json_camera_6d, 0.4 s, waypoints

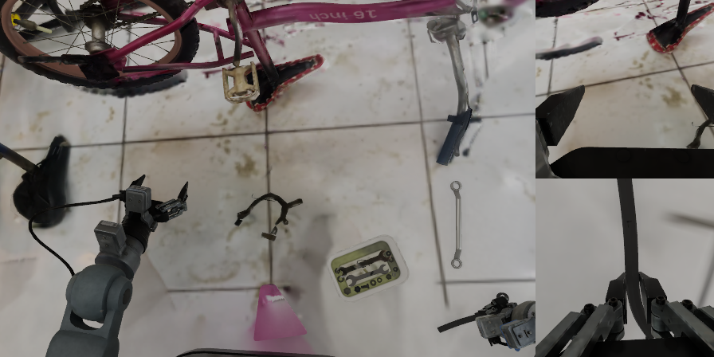R 516 337 967, -9 28 95, -29 -92 25, 14. L -229 0 895, 20 -67 72, 98 15 -14, 101. Camera 1084, -12 -23 -97
{"right": {"position": [0.516, 0.337, 0.967], "rotation": [-0.952, 0.257, -0.165, -0.292, -0.924, 0.248], "gripper": 0.014}, "left": {"position": [-0.229, 0.000, 0.895], "rotation": [0.013, -0.731, -0.682, 0.979, 0.147, -0.139], "gripper": 0.101}}

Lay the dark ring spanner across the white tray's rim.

{"right": {"position": [0.508, 0.320, 0.888], "rotation": [-0.952, 0.257, -0.165, -0.292, -0.923, 0.250], "gripper": 0.000}, "left": {"position": [-0.229, 0.000, 0.895], "rotation": [0.013, -0.731, -0.682, 0.979, 0.147, -0.139], "gripper": 0.101}}
